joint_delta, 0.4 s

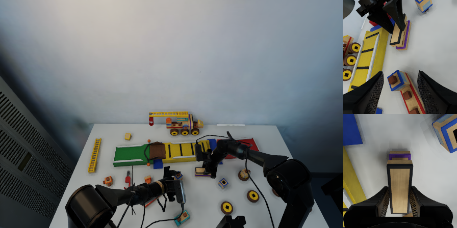R joints 27 108 -66 19 46 -74, 298 -75 50, 0 27 -96, -100 1 1, 31. L joints -40 85 -20 19 -27 30, 235 59 80, 53 -60 -59, -81 -17 -56, 52. Camera -112 80 872, 70 2 -72, 1 -100 -1

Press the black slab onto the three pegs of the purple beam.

R502505504496493500469 L500500500500500500501
